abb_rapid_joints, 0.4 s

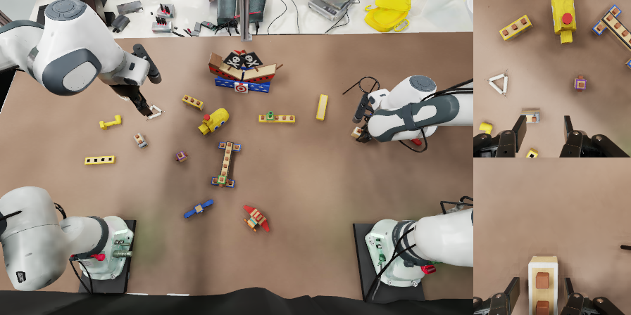R joints -4 14 8 -151 -2 165 -57, 422 -491 23, 0 2 -100, 88 -47 -1, 55. L joints -62 -21 33 -137 14 119 19, 401 333 293, 0 0 -100, -83 -55 0, 49. Camera 10 0 946, 31 4 -95, 1 -100 -4
T_ROB_R: MoveAbsJ [-3.8,14.0,8.1,-150.8,-2.2,164.8,-57.4], vmax, fine, tool0;
T_ROB_R: g_MoveTo 55.2;
T_ROB_L: MoveAbsJ [-62.2,-21.0,33.2,-137.2,13.6,119.0,19.0], vmax, fine, tool0;
T_ROB_L: g_MoveTo 48.6;

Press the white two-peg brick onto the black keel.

T_ROB_R: MoveAbsJ [-1.8,15.2,6.0,-150.2,-5.9,165.3,-53.5], vmax, fine, tool0;
T_ROB_R: g_MoveTo 15.4;
